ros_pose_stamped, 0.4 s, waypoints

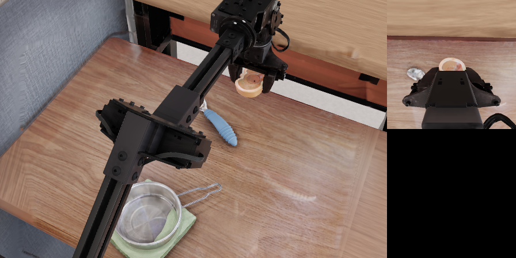R 503 -14 74, 9 0 -100, 3 -100 0, 45. Camera 18 -152 607, 53 27 -81, 45 -89 0
pose: {position: {x: 0.5031, y: -0.0143, z: 0.0744}, orientation: {x: -0.999, y: -0.014, z: -0.045, w: 0.001}}
gripper: {position: 0.0451}

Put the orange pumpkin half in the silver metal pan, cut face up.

pose: {position: {x: 0.3529, y: 0.0062, z: 0.0850}, orientation: {x: -0.983, y: -0.180, z: -0.034, w: 0.006}}
gripper: {position: 0.0000}
